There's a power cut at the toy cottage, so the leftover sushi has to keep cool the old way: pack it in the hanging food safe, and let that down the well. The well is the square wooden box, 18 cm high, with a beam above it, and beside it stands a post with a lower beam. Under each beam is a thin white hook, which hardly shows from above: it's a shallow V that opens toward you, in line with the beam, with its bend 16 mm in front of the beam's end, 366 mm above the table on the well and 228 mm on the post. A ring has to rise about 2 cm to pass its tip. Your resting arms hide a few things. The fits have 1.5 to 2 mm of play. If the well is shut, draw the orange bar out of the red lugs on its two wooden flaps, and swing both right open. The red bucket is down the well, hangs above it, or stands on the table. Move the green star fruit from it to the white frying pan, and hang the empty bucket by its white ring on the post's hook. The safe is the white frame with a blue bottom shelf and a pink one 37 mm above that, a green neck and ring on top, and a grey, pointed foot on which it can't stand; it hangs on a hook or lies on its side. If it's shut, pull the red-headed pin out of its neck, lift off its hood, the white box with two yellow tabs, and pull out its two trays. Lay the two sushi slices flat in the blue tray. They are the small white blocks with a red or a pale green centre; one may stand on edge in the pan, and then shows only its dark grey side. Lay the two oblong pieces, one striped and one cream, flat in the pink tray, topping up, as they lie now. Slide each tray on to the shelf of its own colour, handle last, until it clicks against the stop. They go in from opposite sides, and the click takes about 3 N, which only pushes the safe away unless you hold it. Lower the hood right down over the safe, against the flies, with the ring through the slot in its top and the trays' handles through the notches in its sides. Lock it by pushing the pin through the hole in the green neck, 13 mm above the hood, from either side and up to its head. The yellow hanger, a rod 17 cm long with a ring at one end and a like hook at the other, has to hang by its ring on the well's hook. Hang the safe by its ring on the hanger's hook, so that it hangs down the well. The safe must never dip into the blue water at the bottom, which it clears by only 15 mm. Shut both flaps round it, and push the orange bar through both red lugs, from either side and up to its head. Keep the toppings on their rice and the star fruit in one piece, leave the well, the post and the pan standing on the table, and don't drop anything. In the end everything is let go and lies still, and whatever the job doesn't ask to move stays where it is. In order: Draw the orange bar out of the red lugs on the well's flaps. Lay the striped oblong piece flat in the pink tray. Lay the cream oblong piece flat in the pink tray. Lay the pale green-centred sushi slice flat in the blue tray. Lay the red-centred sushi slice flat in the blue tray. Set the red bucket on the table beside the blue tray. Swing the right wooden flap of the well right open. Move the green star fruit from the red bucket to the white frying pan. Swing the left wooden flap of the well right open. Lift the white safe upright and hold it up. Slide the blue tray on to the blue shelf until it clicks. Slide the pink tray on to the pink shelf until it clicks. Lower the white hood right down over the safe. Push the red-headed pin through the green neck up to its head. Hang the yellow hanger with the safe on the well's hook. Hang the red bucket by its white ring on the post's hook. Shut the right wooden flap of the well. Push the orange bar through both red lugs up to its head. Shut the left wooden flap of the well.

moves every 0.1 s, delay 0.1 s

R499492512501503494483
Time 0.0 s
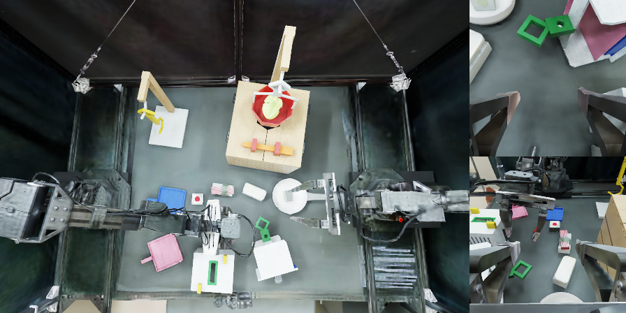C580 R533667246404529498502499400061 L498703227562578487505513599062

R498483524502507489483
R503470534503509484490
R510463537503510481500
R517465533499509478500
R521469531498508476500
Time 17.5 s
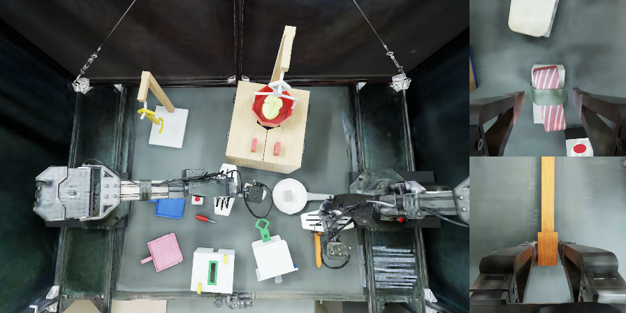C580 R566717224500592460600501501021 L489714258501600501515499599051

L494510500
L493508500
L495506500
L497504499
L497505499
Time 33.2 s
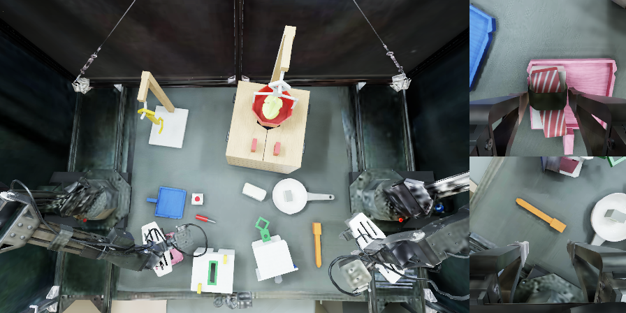C580 R570670220476596486554501416042 L439715214500600501462499592042

hold
L500499499
hold
L501491499499500499500
L503483498
L505477500499501498500
L506476503500503498500
L507477504500504498500
L508476504500505498500
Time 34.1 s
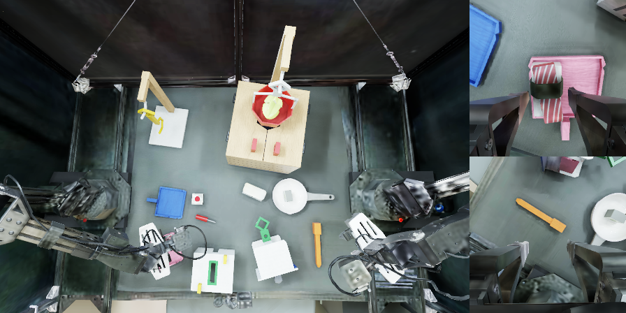C580 R570670220476596486554501416042 L440709214500600501462500593042

L512474507500508498500
L514472510500510498500
L520469515500514496500
L524468518501517496500
L533468522502521496500
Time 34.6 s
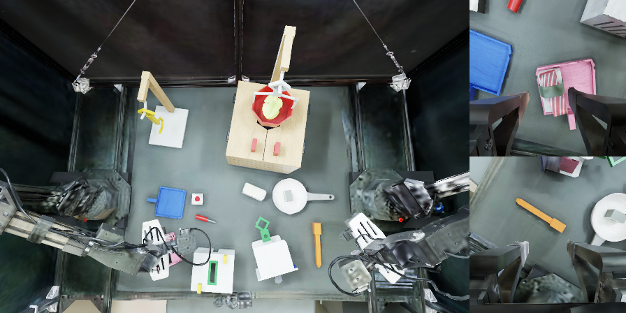C580 R570670220476596486554501416042 L446697218503600501479500598042

L541468525502523495500
L553479524503523495500
L562490520503521495500
L567501518503519495500
L569509518503517495500
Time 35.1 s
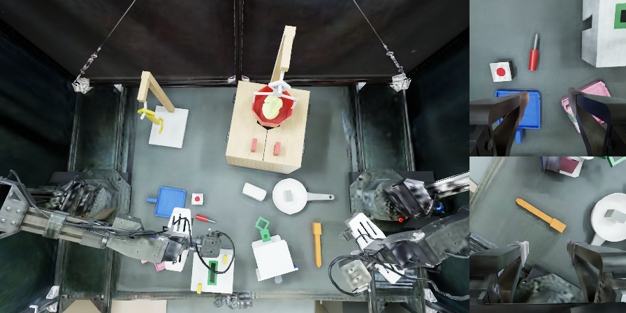C580 R570670220476596486554501416042 L466689227509600502515496599042

L568515519503516495500
L566518522504515495500
L554518520503513497500
L543517518503511498500
L526509512502506498500
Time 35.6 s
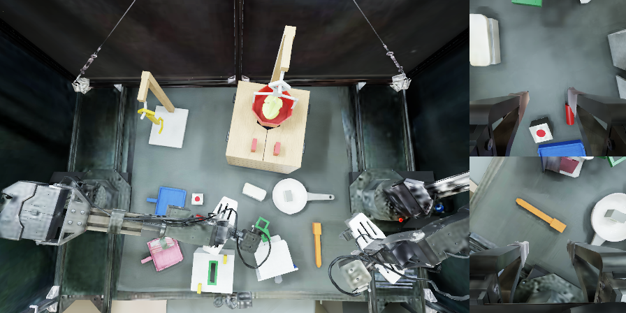C580 R570670220476596486554501416042 L492697235513599505538491592042

L513500505500502497500
L506495502
L504494501
L504494501
L503494501
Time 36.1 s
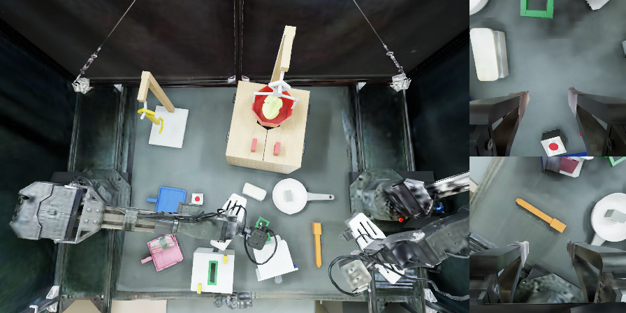C580 R570670220476596486554501416042 L496700237513599505542490590042

L503495501
L503494501
L504494502
L503494501
L503494501
L503494501
L503494501
L503495501
L513496509500501498515
L523499518499501497515
L529503526499500497509
L531505530
L522501520
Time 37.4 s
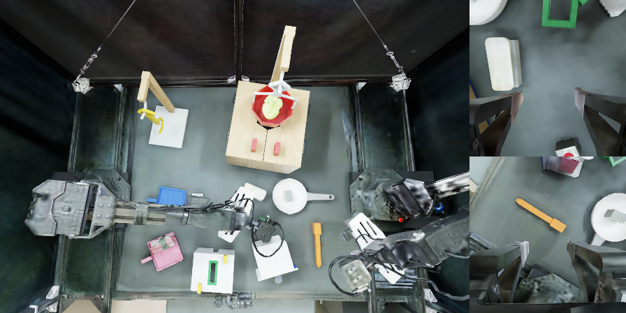C580 R570670220476596486554501416042 L502702243514599505543490590056

L522502519
L526503520
L520501516
L517504516
L517506513
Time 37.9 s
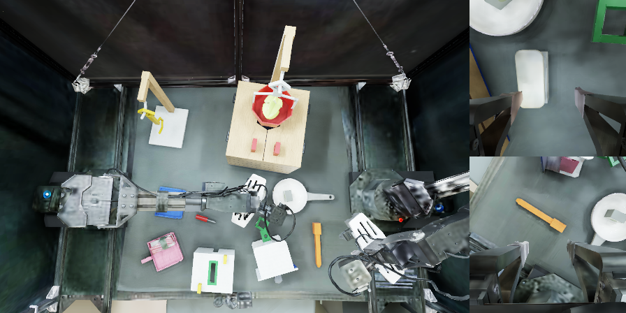C580 R570670220476596486554501416042 L510707252514599505542490590056

L515504508
L511505506
L508505504
L507503502
L506501502
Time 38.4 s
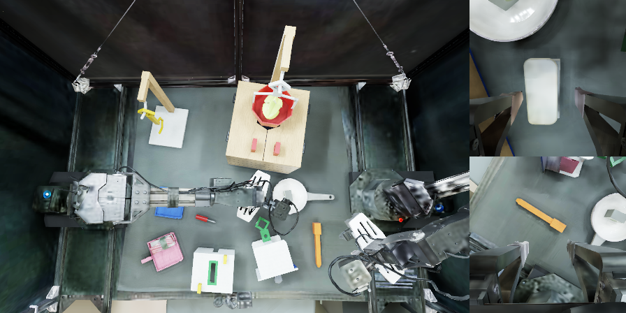C580 R570670220476596486554501416042 L513713254514599505542490590056

L506501502
L505501502
L505501502
L504498503
L503495502
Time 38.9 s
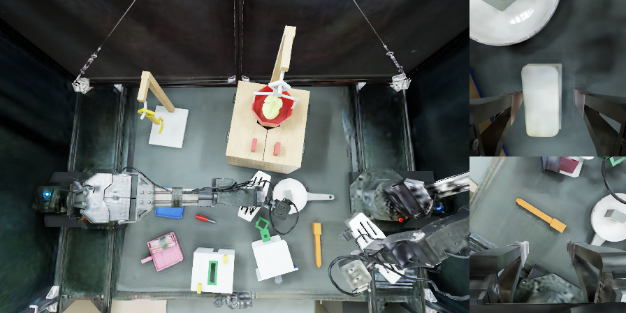C580 R570670220476596486554501416042 L515717255514599505542490590056

L503493502
L502496502500500499500
L500500502
L502496502
L502495502
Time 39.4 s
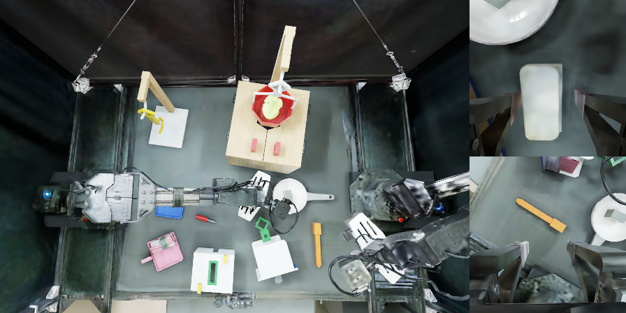C580 R570670220476596486554501416042 L515718255514599505542490590056

L502495501
L502494500
L501494501
L502494501
L502494502
L502494501
L501494501
L502493500
L501494501
L501494502
L501494501
L501494502
L501494501
L501489502
L502483503501499498500
L501488503
L504490501500500498500
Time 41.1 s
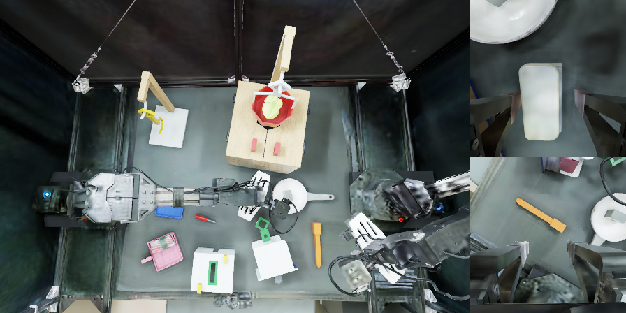C580 R570670220476596486554501416042 L514718255513599505542490590056

L503492501
L503492501
L503492501
L504491501
L504492501
L504492501
L504492501
L504491501
L504492501
L504492501
L503492501
L503493501
L502495501
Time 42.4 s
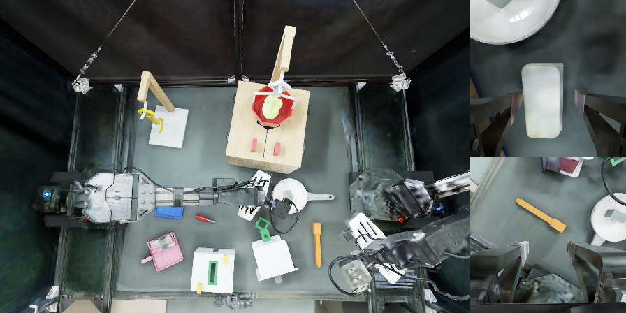C580 R570670220476596486554501416042 L514717255514599505542490590056

L502495501
L502495500
L501495500
L501495500
L501495500
L501495500
L501496500
L502496501
L501496500
L501496500
L501496500
L501496500
L501496500
L501496500500500499495
L501496500500500499495
L501497500500500499494
L501498501500499499494
L501497500500500499494
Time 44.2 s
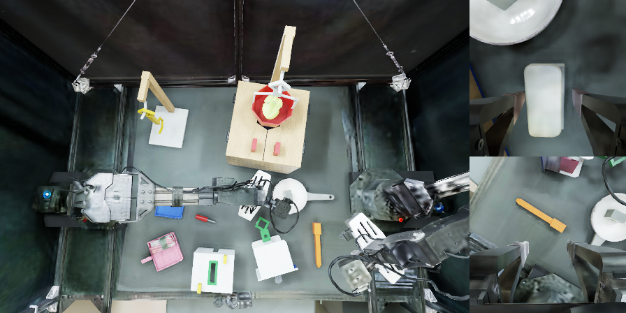C580 R570670220476596486554501416042 L515717255514599505542489590049

L500498500500500500494
L500498500500500500494
L501497500500500499494
L501498500500500499494
L501498500500500499494
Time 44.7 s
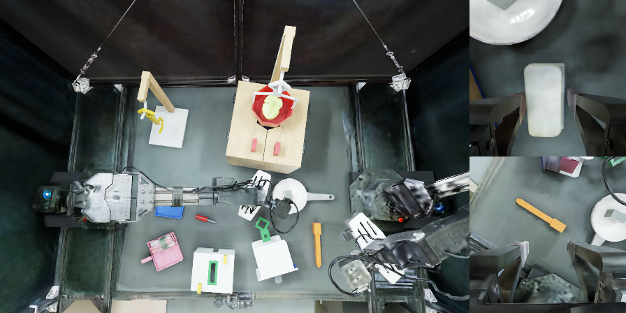C580 R570670220476596486554501416042 L515717255514599505542490590039

L500498500500500499494
L500498500500500500495
L500498500500500500495
L499500500500500500507
hold
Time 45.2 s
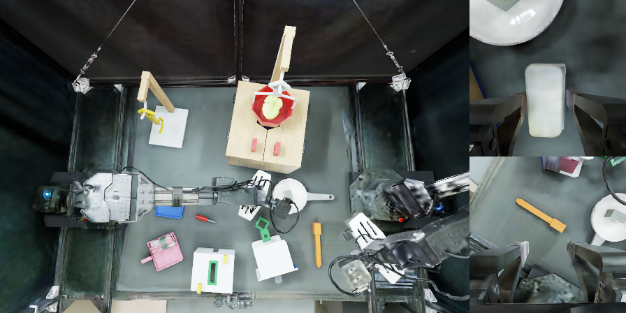C580 R570670220476596486554501416042 L515716255514599505542489590038

hold
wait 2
L499487498
L500474496
L499465493500502500500
L500461490500504499500
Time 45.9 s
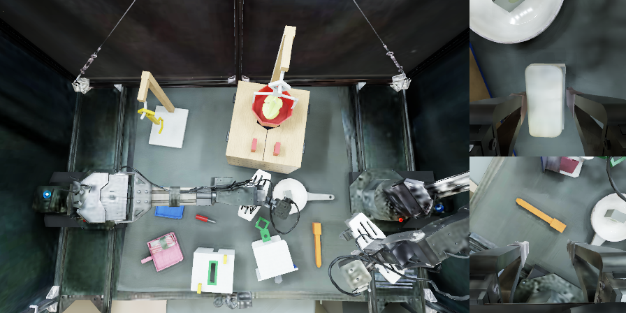C580 R570670220476596486554501416042 L514711255514599505542489590038

L499460488500506499500
L498461485500507499500
L497459482499508500500
L496457481499509500500
L494453479500511500500
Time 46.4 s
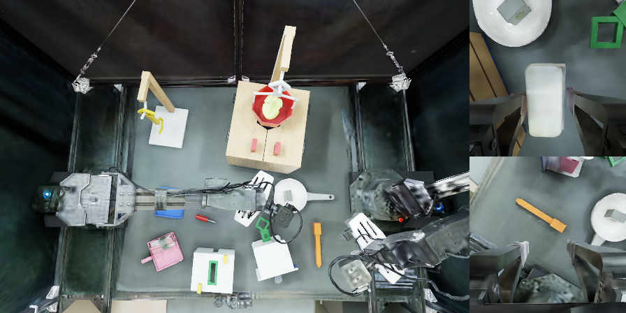C580 R570670220476596486554501416042 L513696252515599504548489587038

L492451477500512500500
L489447472499515500500
L486447470499518500500
L481452464499523501500
L477458460500526501500
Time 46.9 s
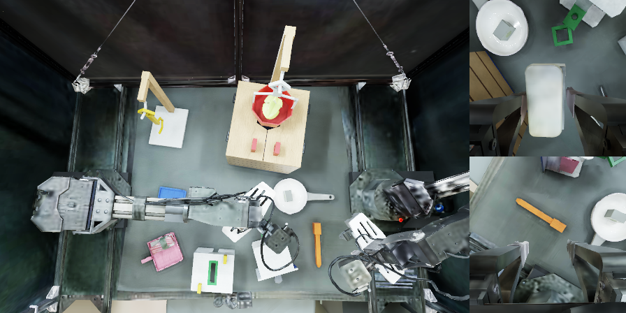C580 R570670220476596486554501416042 L508673243514599500567490574038

L472470458500528502500
L469481458500528503500
L467490459499528503500
L467498461499529504500
L466501464500529504500
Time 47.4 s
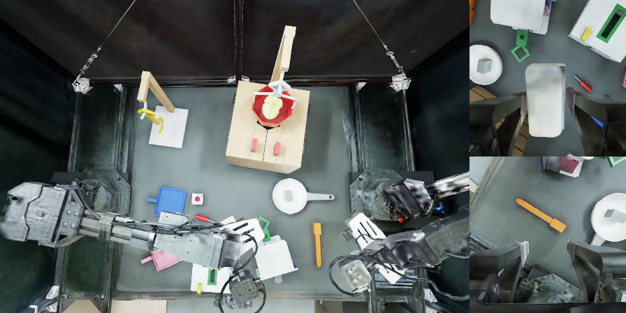C580 R570670220476596486554501416042 L498661227512599495590491543038

L465504465500529503500
L463506467500528503500
L462507470500528504500
L461507472500529504500
L460508475501529504500
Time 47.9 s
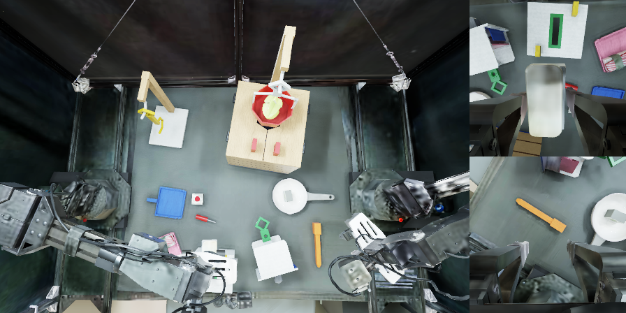C580 R570670220476596486554501416042 L481659212506599490600494495038

L460510478501529505500
L459511479501529505500
L460514482501528504500
L460518483501529504500
L460527485501529504500
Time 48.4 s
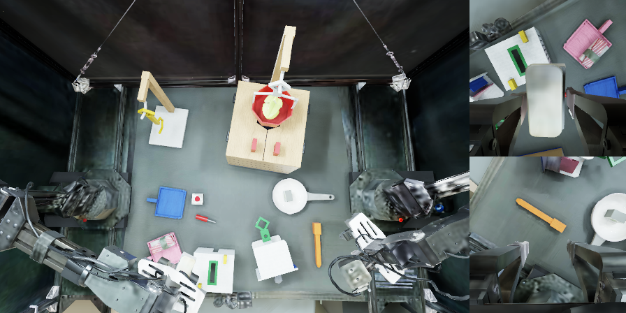C580 R570670220476596486554501416042 L464661204499600490588496452038

L460535487501528505500
L462548489502526505500
L464558491502525505500
L470566494503520505500
L474570496503516506500
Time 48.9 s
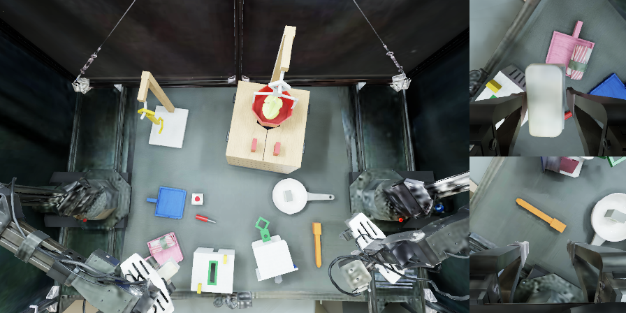C580 R570670220476596486554501416042 L449676200494599492561498421038

L479566499503512505500
L481561500503510505500
L482554501503509505500
L483551501503509505500
L485543501502507504500
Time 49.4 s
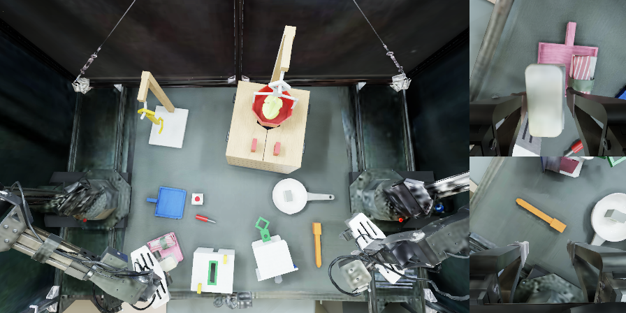C580 R570670220476596486554501416042 L443696199491599494547499412038

L488535499501506502500
L490525500502504503500
L491517501503502504500
L491513502503501504500
L491512503503501504500
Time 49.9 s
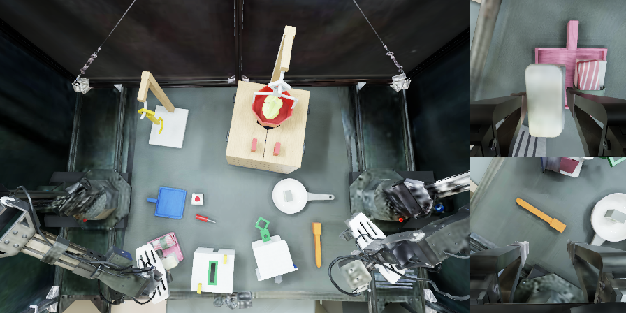C580 R570670220476596486554501416042 L441705199492599493541497409038

L491512502503501504500
L492511502503501504500
L492512502503501504500
L491511502503501504500
L492511502503501504500
L492511502503501504500
L492511503503501504500
L492511502503501504500
L492511502503501504500
L492511502503501504500
L488519502504502506500
L486525503504502507500
L484528504505502507500
L486526503504502506500
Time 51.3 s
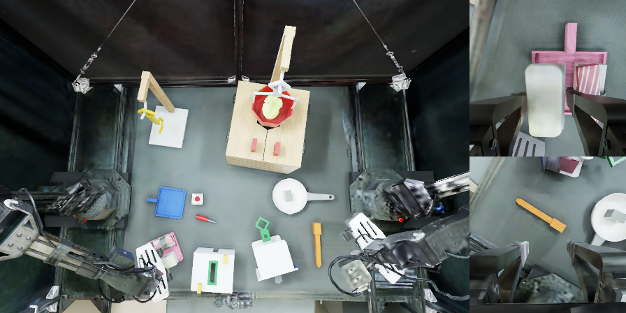C580 R570670220476596486554501416042 L440709199490599494540499408038

L486524502504502506500
L488520503504501505500
L489515503503501505500
L490513503503501505500
L494507503502501502500
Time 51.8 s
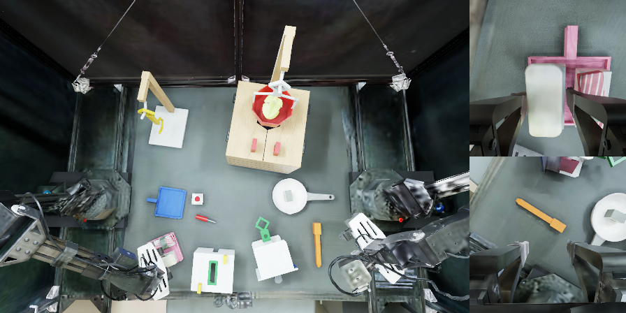C580 R570670220476596486554501416042 L439713198489599495539500408038

L499501501501500500500
L498502502
L496505502
L495507502502500503500
L495508503502500503500
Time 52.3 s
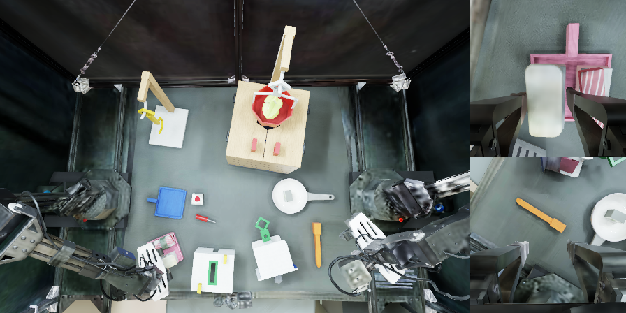C580 R570670220476596486554501416042 L440711198491599494539498408038

L495507503502500503500
L495507502502500503500
L494508502502500503500
L495508502502500503500
L495508503502499503500
L494508503502500503500
L494508502502500503500
L494508503502500503500
L493509503503500504500
L490513505504500505500
L488516506505499506500
L486518507505499507500
L486519507505500508500
L490512504503500505500
L496504502501501502500
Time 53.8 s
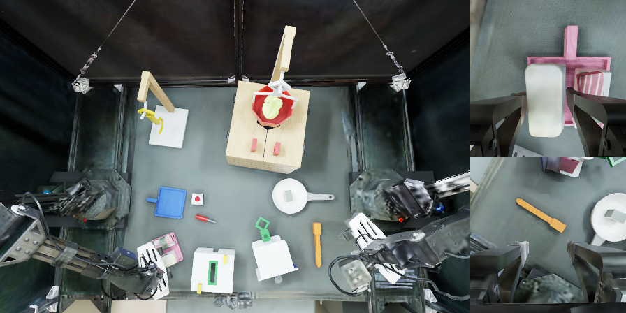C580 R570670220476596486554501416042 L439713199489599495540500408038

L497504502
L495505502
L494508503503500503500
L494508503503500503500
L494508503502500503500
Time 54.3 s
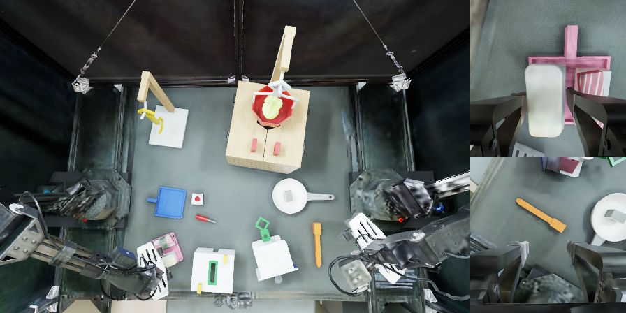C580 R570670220476596486554501416042 L439712199490599495539499408038

L494508503502500503500
L494508503502500503500
L494508504503500503500
L494508503503499503500
L494508503502500503500
L494508502502500503500
L493508503502500504500
L493508503503500504500
L494508503503500503500
L494508503502500503500
